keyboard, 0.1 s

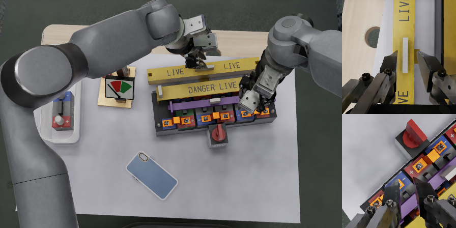R 192 1084 307, -17 96 -21, -88 -6 47, 21. L 95 1137 460, 42 90 5, 12 0 -99, 25. Camera 1230, 0 97 26, 100 0 0

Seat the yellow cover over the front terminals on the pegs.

R> a11 f2 s11 i2 q8 l1 z5 L> a1
